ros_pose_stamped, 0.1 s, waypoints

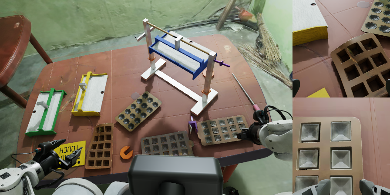R 357 -273 54, 49 10 -87, 19 -98 0, 30. L 248 415 125, 75 -29 -59, -36 -93 1, 82. Camera -4 -11 851, 54 17 -82, 9 -99 -14
right_pose: {position: {x: 0.3575, y: -0.2729, z: 0.0536}, orientation: {x: -0.961, y: -0.093, z: -0.258, w: 0.025}}
right_gripper: {position: 0.0297}
left_pose: {position: {x: 0.2483, y: 0.4151, z: 0.1253}, orientation: {x: 0.878, y: -0.160, z: 0.444, w: 0.085}}
left_gripper: {position: 0.0824}

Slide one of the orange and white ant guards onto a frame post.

right_pose: {position: {x: 0.3555, y: -0.2715, z: 0.0716}, orientation: {x: -0.961, y: -0.091, z: -0.261, w: 0.024}}
right_gripper: {position: 0.0293}
